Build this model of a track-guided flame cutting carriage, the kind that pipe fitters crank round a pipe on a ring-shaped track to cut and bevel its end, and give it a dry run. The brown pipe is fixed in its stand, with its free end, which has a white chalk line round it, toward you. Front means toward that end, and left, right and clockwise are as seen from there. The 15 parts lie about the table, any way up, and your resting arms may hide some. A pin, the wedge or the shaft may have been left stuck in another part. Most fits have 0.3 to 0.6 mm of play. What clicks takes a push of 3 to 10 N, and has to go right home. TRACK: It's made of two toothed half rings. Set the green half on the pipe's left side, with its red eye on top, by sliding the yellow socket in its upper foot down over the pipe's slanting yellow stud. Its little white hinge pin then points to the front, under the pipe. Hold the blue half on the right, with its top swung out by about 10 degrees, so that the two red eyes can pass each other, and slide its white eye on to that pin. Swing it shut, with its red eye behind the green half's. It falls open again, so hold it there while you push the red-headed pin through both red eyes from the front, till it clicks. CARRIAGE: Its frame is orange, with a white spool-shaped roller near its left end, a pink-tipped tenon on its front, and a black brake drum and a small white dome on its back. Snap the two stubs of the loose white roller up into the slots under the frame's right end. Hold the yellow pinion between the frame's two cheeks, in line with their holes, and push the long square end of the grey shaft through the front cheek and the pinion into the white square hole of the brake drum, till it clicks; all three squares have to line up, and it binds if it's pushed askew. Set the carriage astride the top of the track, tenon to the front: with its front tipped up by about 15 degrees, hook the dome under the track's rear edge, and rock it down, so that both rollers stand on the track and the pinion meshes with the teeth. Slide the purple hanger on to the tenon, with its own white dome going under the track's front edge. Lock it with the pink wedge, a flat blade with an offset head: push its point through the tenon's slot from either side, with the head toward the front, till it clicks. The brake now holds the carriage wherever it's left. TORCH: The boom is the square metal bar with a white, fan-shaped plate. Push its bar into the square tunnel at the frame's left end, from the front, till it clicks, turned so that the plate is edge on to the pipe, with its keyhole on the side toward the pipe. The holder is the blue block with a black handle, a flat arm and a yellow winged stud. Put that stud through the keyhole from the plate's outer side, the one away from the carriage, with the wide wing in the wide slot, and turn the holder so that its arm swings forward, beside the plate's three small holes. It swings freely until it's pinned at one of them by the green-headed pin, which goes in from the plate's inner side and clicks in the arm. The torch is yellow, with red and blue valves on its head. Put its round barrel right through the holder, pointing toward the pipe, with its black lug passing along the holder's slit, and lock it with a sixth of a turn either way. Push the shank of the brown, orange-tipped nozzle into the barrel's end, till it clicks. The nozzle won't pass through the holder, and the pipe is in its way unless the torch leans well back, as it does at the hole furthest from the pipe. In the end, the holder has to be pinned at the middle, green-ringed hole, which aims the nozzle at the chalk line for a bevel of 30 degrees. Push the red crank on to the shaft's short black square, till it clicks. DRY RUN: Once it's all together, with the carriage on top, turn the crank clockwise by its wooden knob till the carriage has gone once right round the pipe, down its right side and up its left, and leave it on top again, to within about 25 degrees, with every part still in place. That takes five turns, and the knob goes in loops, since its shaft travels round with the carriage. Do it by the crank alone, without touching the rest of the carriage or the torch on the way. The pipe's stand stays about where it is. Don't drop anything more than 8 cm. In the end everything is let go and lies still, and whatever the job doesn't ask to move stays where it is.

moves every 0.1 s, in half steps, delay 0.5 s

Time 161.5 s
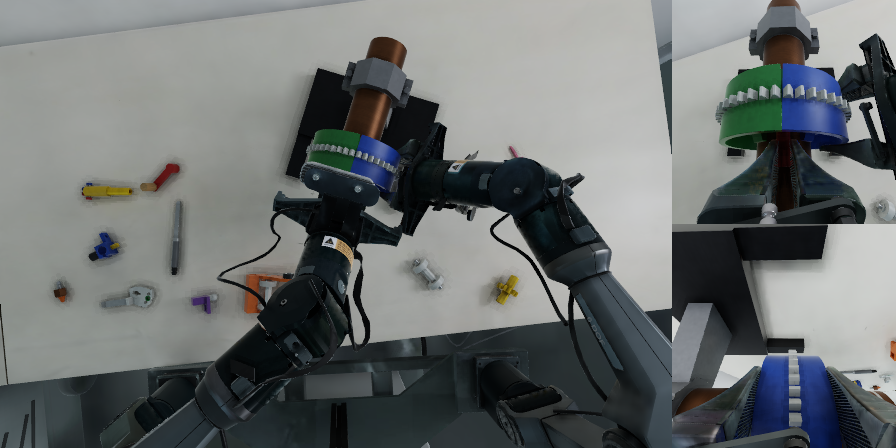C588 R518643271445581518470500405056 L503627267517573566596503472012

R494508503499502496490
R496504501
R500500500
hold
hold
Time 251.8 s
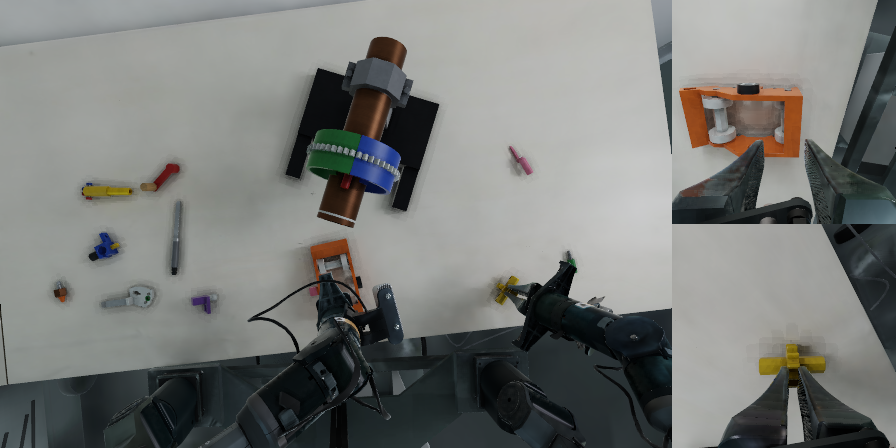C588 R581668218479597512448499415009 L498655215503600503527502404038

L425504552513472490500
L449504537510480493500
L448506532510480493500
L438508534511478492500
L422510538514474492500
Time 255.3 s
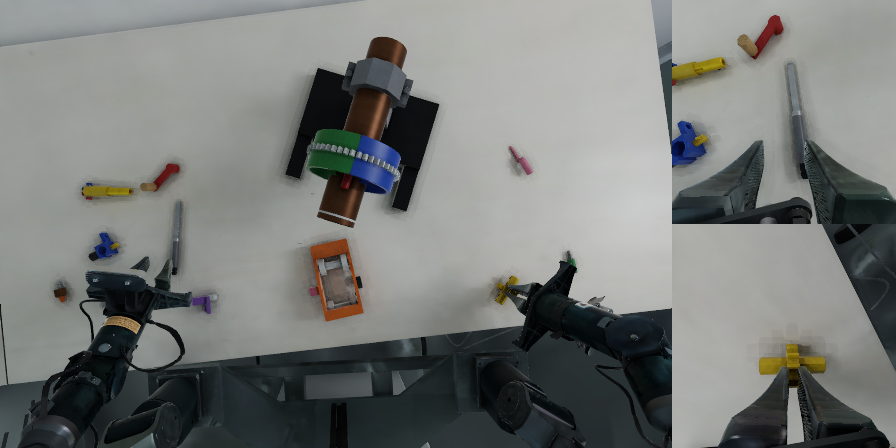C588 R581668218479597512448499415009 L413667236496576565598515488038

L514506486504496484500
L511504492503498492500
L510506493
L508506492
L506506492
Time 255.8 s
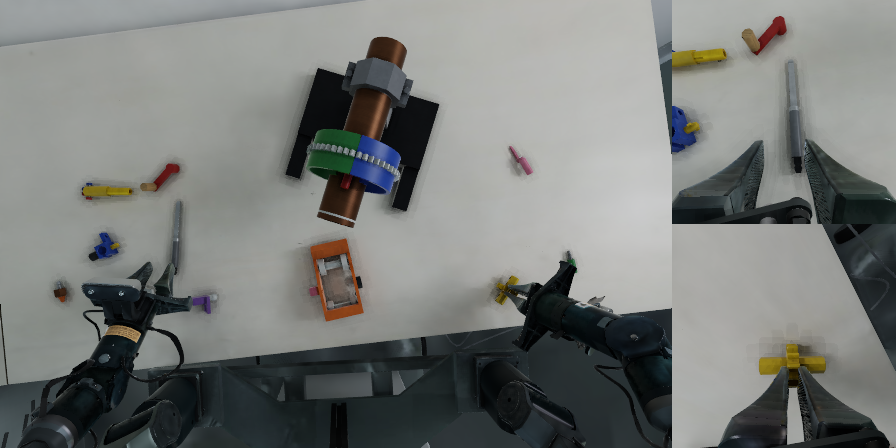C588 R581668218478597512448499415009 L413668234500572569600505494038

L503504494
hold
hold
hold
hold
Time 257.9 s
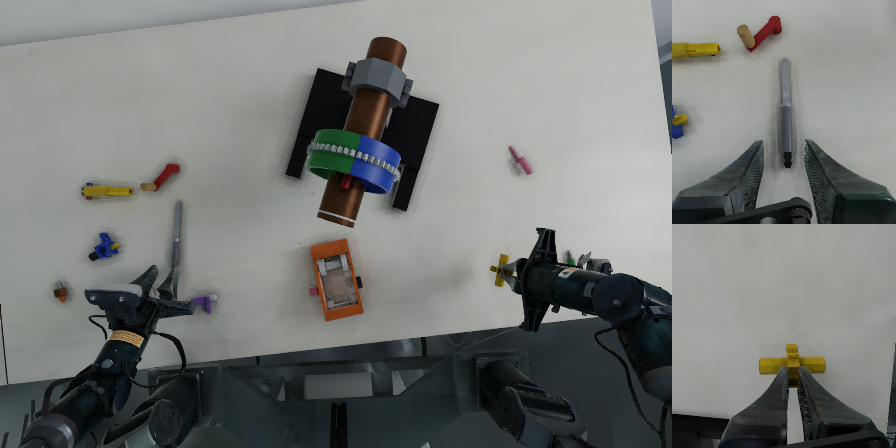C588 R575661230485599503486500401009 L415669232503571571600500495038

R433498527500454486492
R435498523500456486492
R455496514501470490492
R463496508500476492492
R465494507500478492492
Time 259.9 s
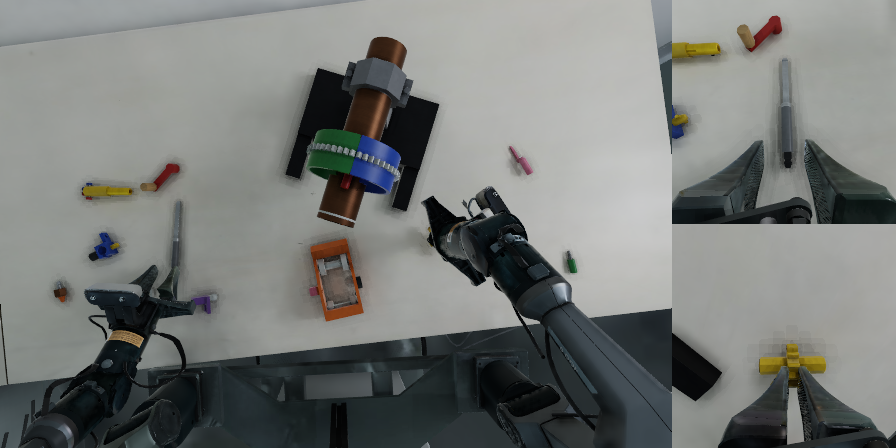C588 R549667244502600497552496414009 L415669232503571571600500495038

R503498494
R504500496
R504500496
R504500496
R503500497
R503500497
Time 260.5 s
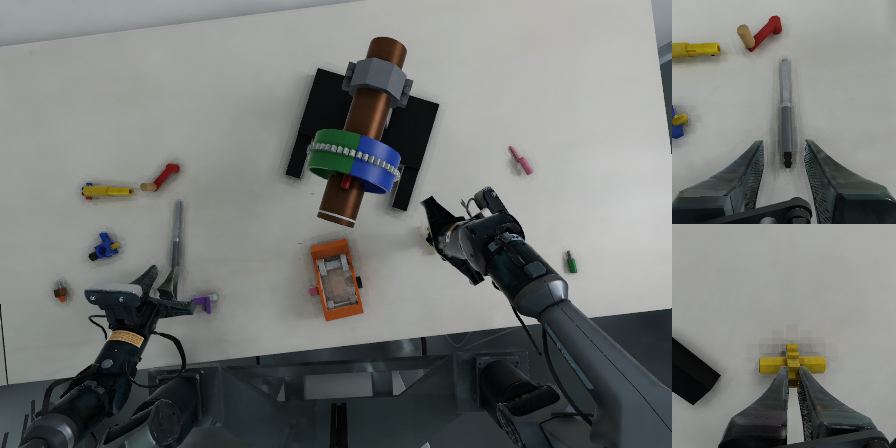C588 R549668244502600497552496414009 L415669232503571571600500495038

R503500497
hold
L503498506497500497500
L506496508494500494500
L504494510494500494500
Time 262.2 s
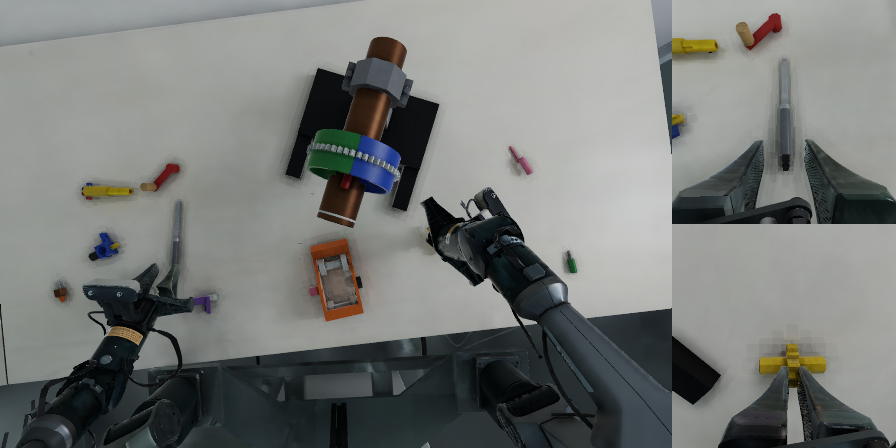C588 R549668244503600498552497414009 L416668233505573568600497496038

L501514510
L503520514
L501520518
L499518521
L499516521
L497510517
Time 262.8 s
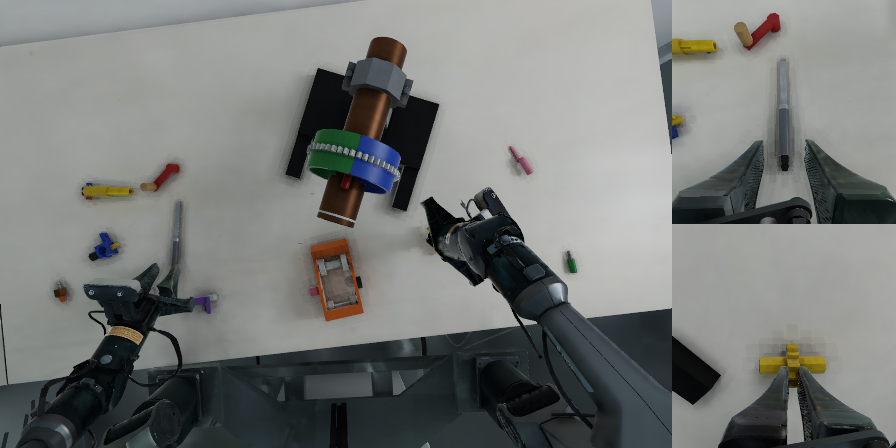C588 R549668244503600498552497414009 L416669233505573568600497495038

L497510514
L497512511
L497512514
L497510511
L497508511
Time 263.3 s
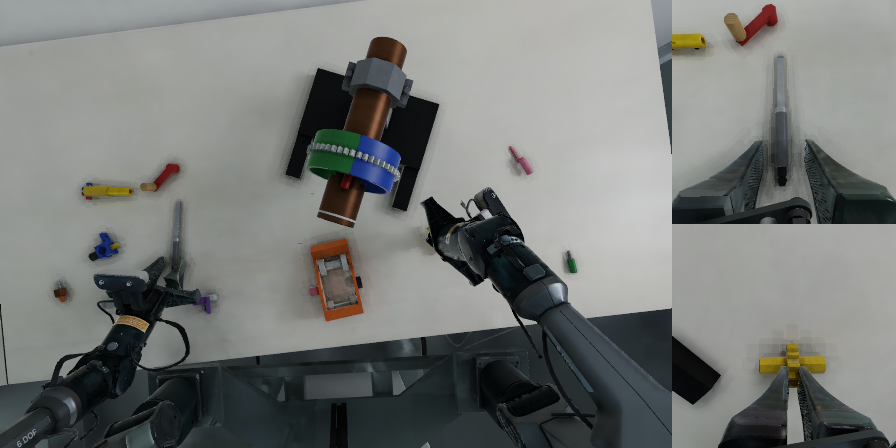C588 R549668244503600498552497414009 L417673236506573568600497495038

L497506508
L497506508
L497504506
L497502503
hold
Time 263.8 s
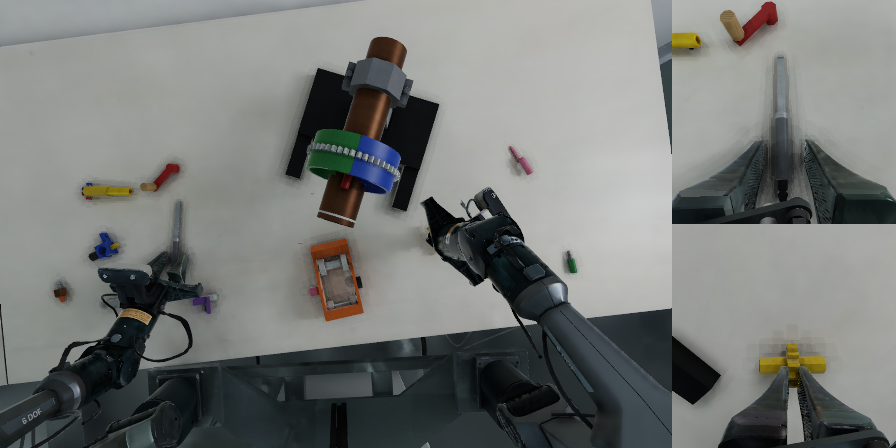C588 R549668244503600498552497414009 L417675238506573568600497495038

hold
L496502501501500501462
L497500500501500501462
L497500500501500501478
L499500499500500500489
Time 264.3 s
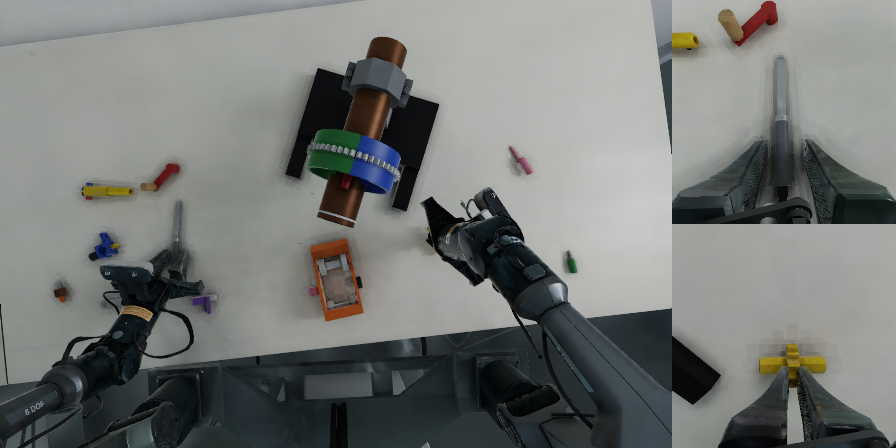C588 R549668244503600498552497414009 L417676239506573568600497495038

L499500499500500500489
L500500500500500500489
L501500499
L501500499
hold
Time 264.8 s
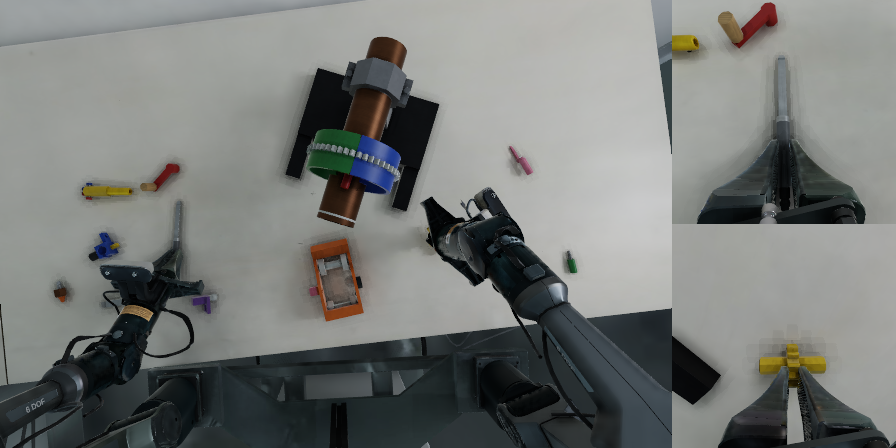C588 R549668244503600498552497414009 L417676240506573568600498494012

hold
R500484500 L499486499
R500470500 L500470500
R500456500 L503458497
R496446507 L506456497499502499490
R475446503507486501492 L527458496499518501490
R456450493510472499492 L548462497500534503490
R445454487511460497492 L562472494503544506490
R441454486511456497492 L566478493504548507490
R442454490513454499492 L566484490506548508490
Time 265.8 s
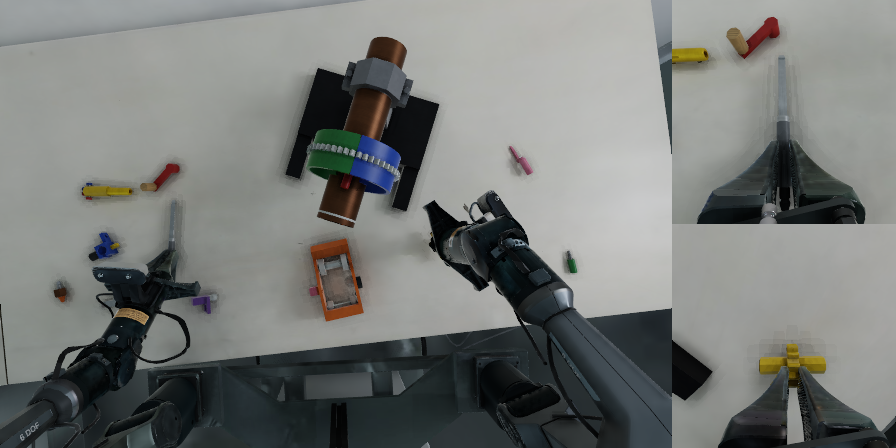C588 R550666241504600495552493415009 L417671240505572569600498495012

R442454490514452497492 L566486490506548508490
R442456493516452499492 L566488487507550507490
R441458491516454499492 L565488486507550504490
R439460493516454499492 L565490480507552504490
R436460493516454499492 L564494476506552503490
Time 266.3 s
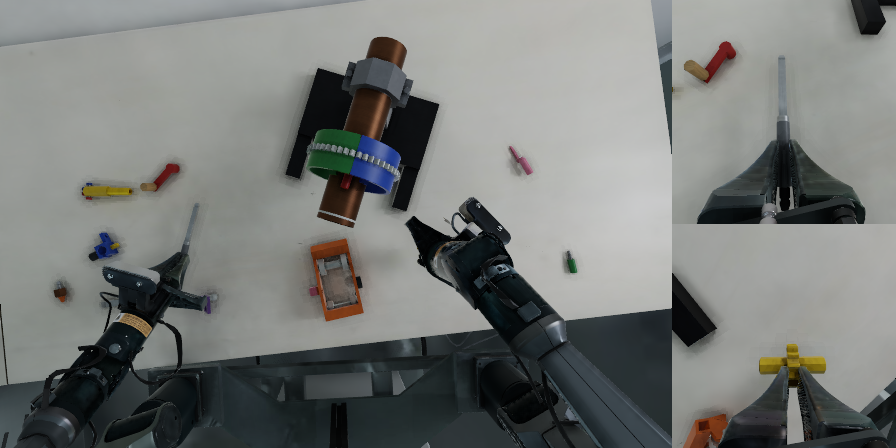C588 R543658237508600498568493427009 L427665238520571567595501470012

R435462491518454499492 L561498468506552503490
R434464490518452499492 L558502465504552501490
R431468490517452500492 L555506456503554503490
R426470489517454500492 L551508452503554503490
R422478487518454501492 L545510446501554501490
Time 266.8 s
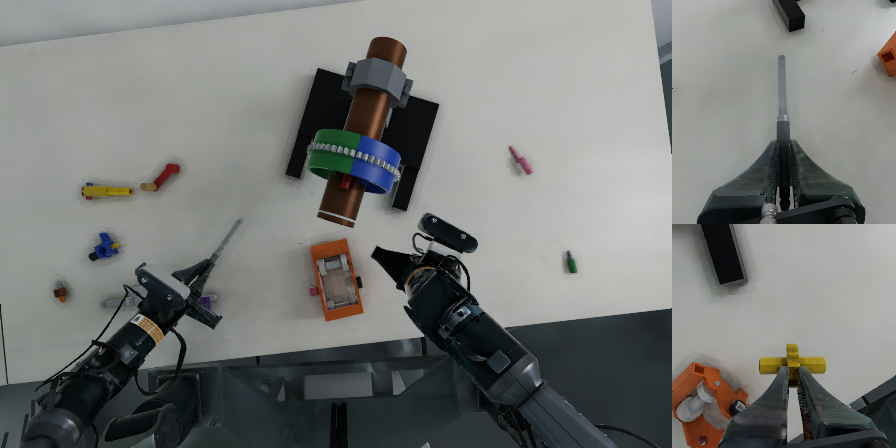C588 R533653233512599508588494453009 L440664235540570559579505439012

R417488484518454501492 L541512442501554501490
R417502484517458503492 L531512443500550500490
R419508484514462506492 L523512449500542500490
R425508487513468507492 L516510456500534500490
R441502494508480508492 L509506469501524501490
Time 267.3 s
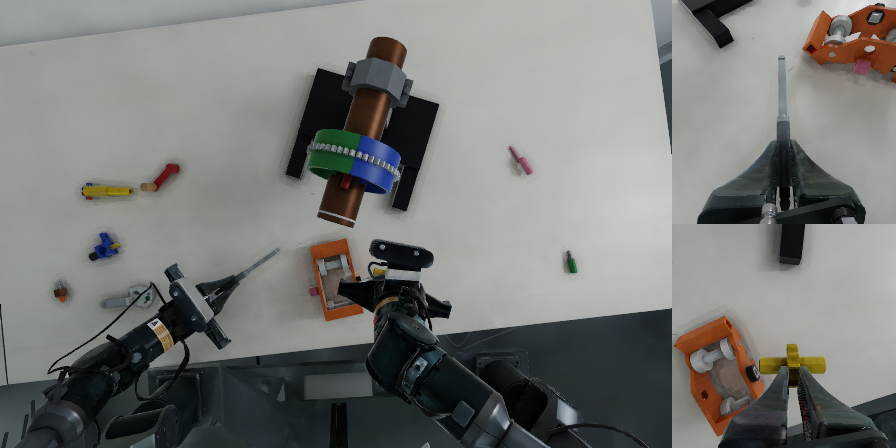C588 R522649229511597521598493483009 L451665226558570542554507416012

R449502497507484510492 L509504483500514500490
R453502499504488510492 L510504490500508500490
R456504499504490510492 L511502494
R458504497506490508492 L511502497
R460502497504490510492 L510502499
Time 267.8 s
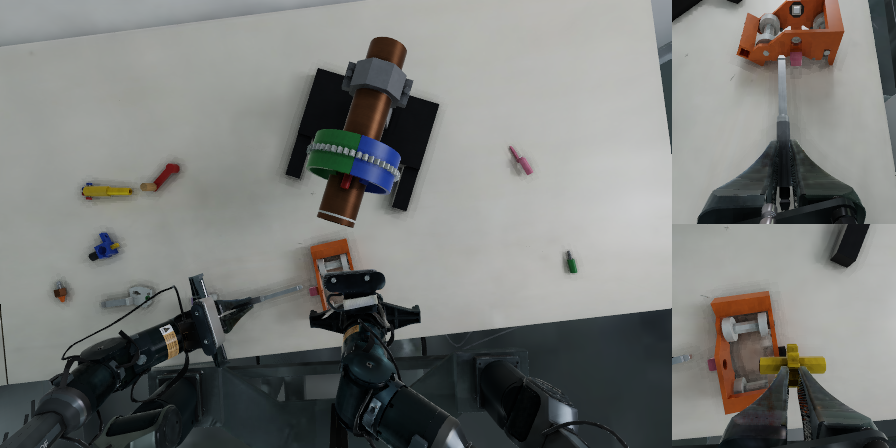C588 R511652224508595531599489508009 L457667217568569524527507404012

R462500499504492510492 L510502499
R463502497503492508492 L508504497
R465504496503492508492 L507504499
R469500497503494508492 L503504497
R472496500503496508492 L501506496
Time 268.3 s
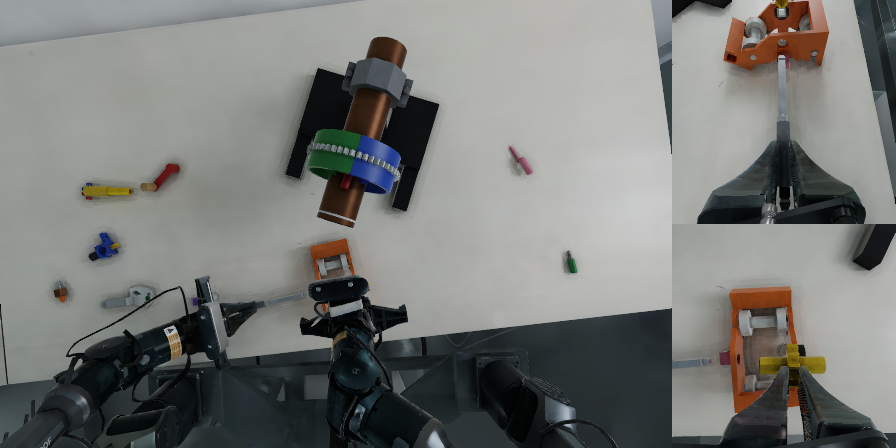C588 R507655223505594533598489515009 L458667215569569521522507403012

R479494501501498507492 L499506496
R479494501501498507492 L499506496
R479492501501498507492 L499506496
R480492503501498507492 L499506496
R482492501501500507492 L497506497
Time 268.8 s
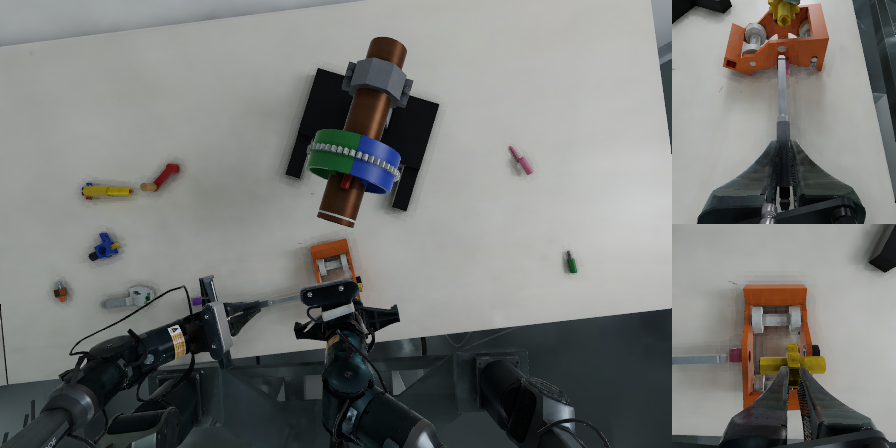C588 R504657222503594534598490519009 L460667216570568521522507403012

R484494501 L499504496
R490496501 L499502496
R496498501
hold
hold
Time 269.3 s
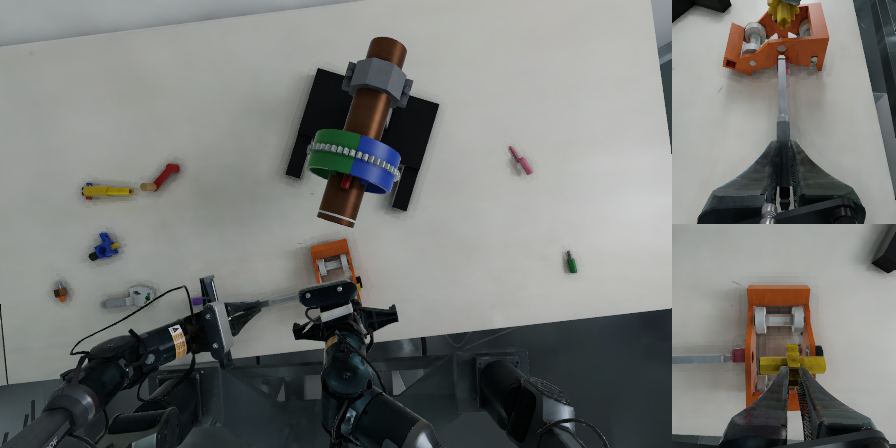C588 R503657222501594535598491520009 L460667216570569521522508403011

hold
R500500500506500500492
R499500501511500503492
R500502503514500503492
R504506501516500501492
R508506500516500501492
R508504500517500503492
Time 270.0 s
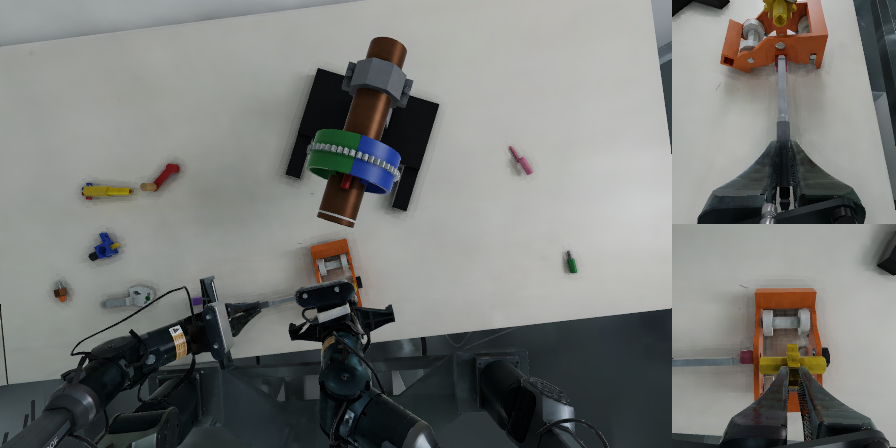C588 R501656222499594535598493520009 L460667215569569520522507403011

R508504500517500503492
R507502501517500503492
R507502501517500503492
R508502500517500503492
R508504500518500501492
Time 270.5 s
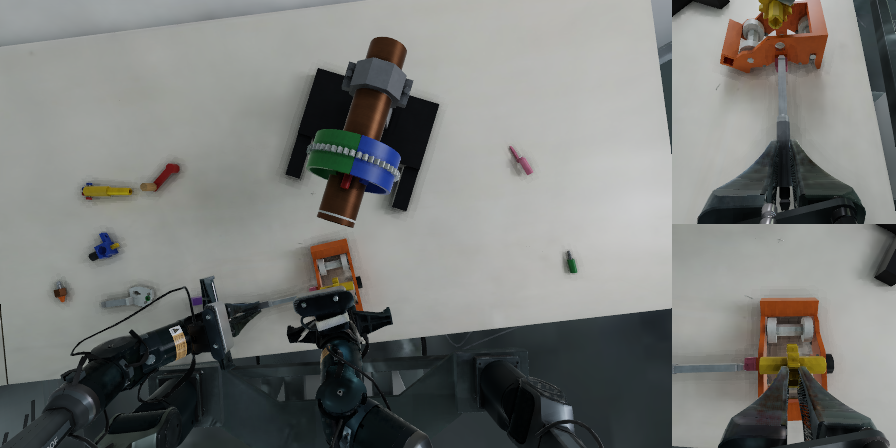C588 R500656223497589545598494519009 L460667215569569520522507403011

R510504501518502501492
R510504501518502501492
R513506504517502500492
R516506504518502499492
R517504506518502499492
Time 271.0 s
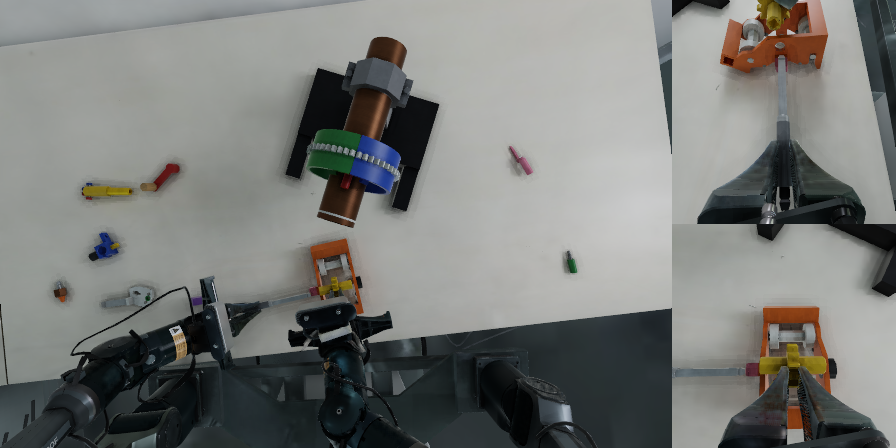C588 R500656223493583555598495519009 L460667215569569520522507403011

R518502507511502494492
R518500507508504494492
R520502506504504493492
R518502504504504493492
R517502506504502493492
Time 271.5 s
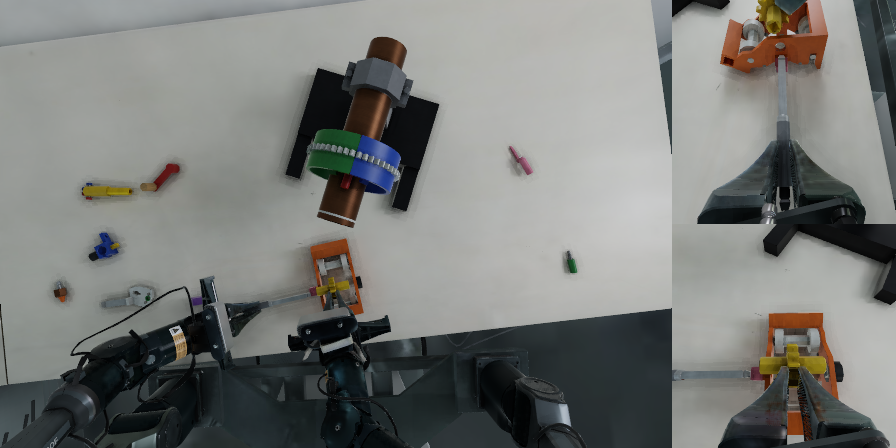C588 R498657222490577563598497520009 L460667215569569520522507403011

R516502504503502494492
R511502503
R504500501
hold
hold
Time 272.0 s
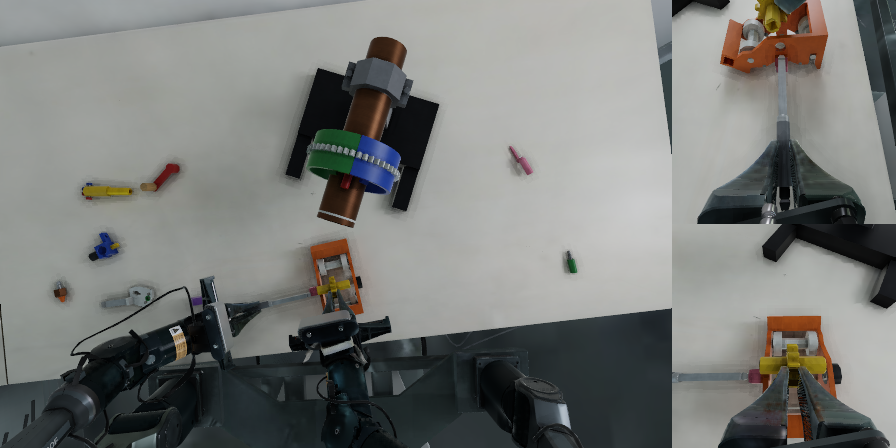C588 R499657223490574567598496519009 L460667215569569520522507403011

hold
hold
R500488508
R501476518
R499470521500496497492
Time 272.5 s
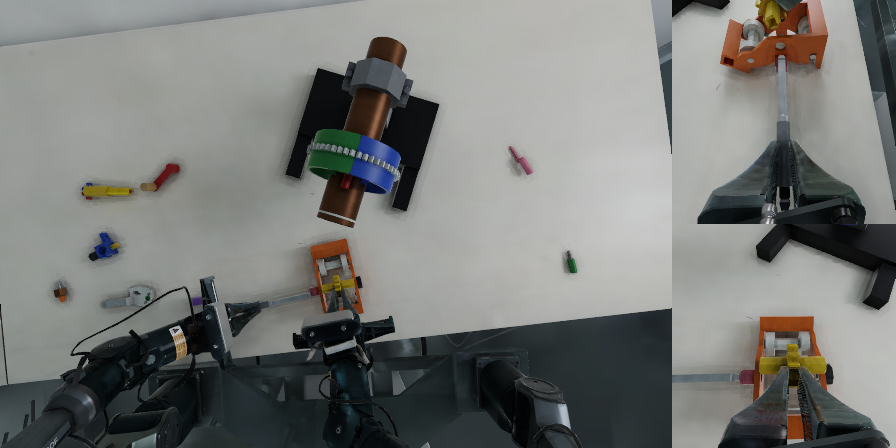C588 R501657223492573567598494518009 L460667215569569520522507403011

R499464524500492494492
R496472516500482486492
R496482510499472479492
R496488504499468473492
R494490503499466473492
R493490501497464475492
R493490504497464475492
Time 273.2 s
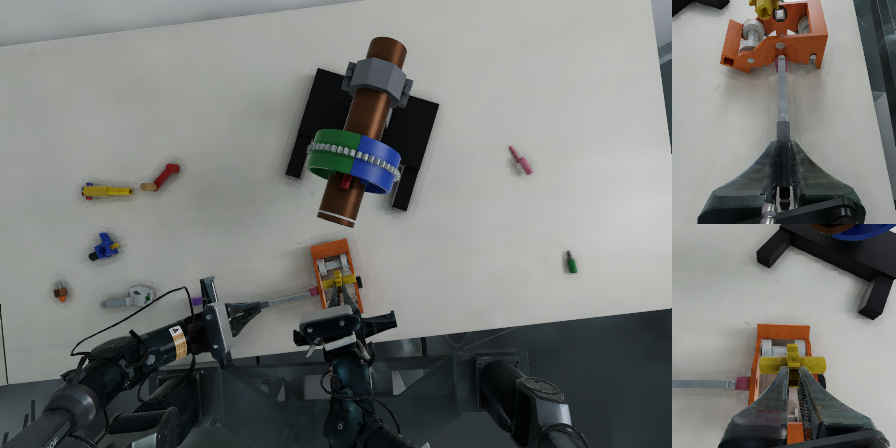C588 R501654226493574567597490521009 L460667215569569520522507403011

R492490503497462475492
R489490500497462475492
R486490500496460476492
R486490500497460477492
R486490500496460479492
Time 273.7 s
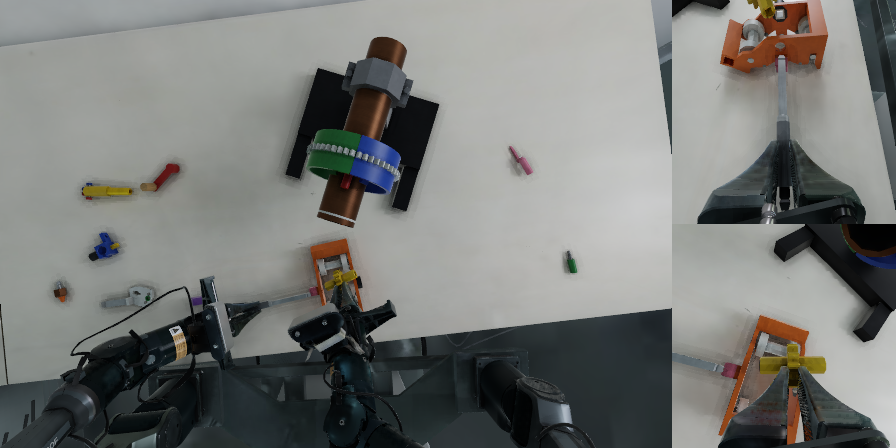C588 R502653227494575565584469544009 L460667215569569520522507403011

R486490500496460479492
R486490500496460479492
R484488499496460479492
R484488499496460479492
R483488500497460480492
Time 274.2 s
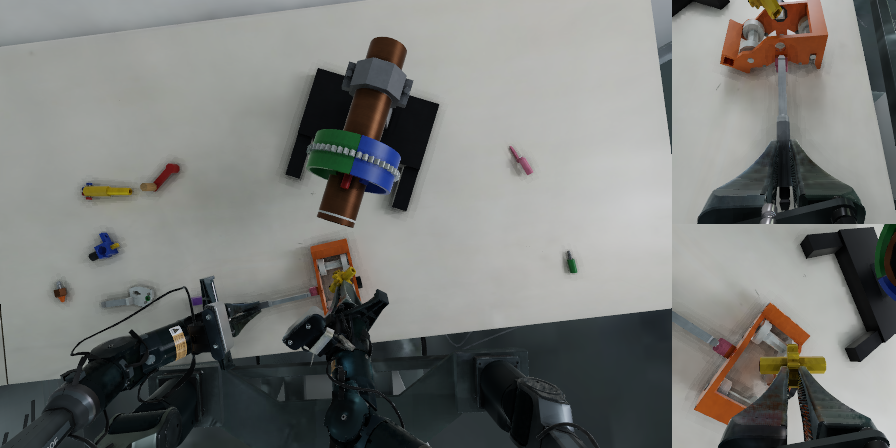C588 R502653227495578563560452564009 L460667215569569520522507403011

R483488500497458480492
R483488500496458482492
R483488500496458482492
R483488500497458483492
R482488499497458483492
